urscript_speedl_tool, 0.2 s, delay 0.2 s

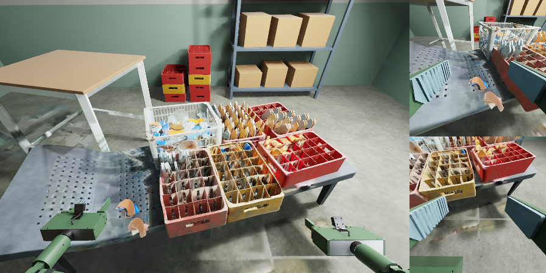R 392 642 337, -2 63 78, 100 1 1, 86. L -402 628 409, 0 35 94, 100 -1 1, 86. Base. Camera 908, 0 62 79, 100 1 0

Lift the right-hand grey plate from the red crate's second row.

speedl(in_tool([0.000, 0.000, 0.000, 0.00, 0.00, 0.00]), a=5) # right
rq_move(0) # right
speedl(in_tool([0.000, 0.000, 0.000, 0.00, 0.00, 0.00]), a=5) # left
rq_move(1) # left
set_base([0.038, -0.034, 0.03])
